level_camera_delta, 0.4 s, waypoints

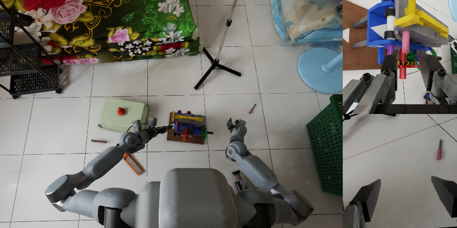R 407 1361 421, 22 63 74, 94 5 -33, 69. L -3 1271 355, 68 60 42, 68 -73 -7, 24. Camera 1515, 0 95 32, 100 0 0

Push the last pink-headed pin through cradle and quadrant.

R620597567483534503499 L501499500500500500501
